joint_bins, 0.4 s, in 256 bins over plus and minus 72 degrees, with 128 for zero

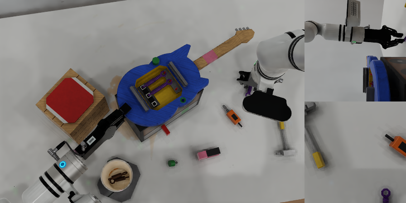R joints 78 85 -40 58 160 -22 36, 388 -307 28, 12 -6 -99, 51 86 0, 18. L joints -25 -110 164 28 -32 72 -287, 360 17 151, 54 -84 0, 0 0 -100, 18. Camera 109 15 1037, 28 -6 -96, -22 -97 0

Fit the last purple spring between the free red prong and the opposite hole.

124 131 128 122 128 128 127 71 128 128 128 128 128 128 128 0
